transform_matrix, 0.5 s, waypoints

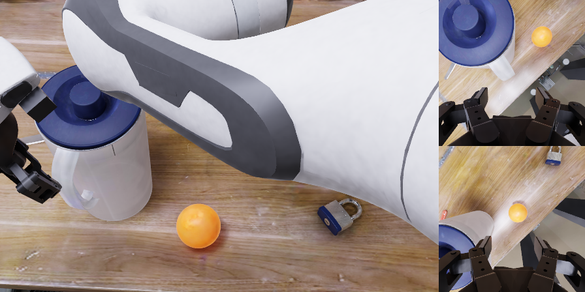R 424 38 340, 1 1 -100, -75 -66 -1, 59. L 345 225 313, 24 -14 -96, -71 -70 -8, 66. Camera 7 -21 885, 56 2 -83, 4 -100 0
right matrix: 0.664 -0.748 0.006 0.424 -0.748 -0.664 0.008 0.038 -0.002 -0.010 -1.000 0.340; gripper: 0.059
left matrix: 0.667 -0.706 0.238 0.345 -0.697 -0.704 -0.135 0.225 0.263 -0.076 -0.962 0.313; gripper: 0.066

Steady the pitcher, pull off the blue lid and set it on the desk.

right matrix: 0.798 -0.602 0.001 0.456 -0.602 -0.798 -0.009 0.110 0.006 0.006 -1.000 0.333
left matrix: 0.786 -0.521 0.333 0.343 -0.508 -0.851 -0.133 0.223 0.352 -0.064 -0.934 0.307
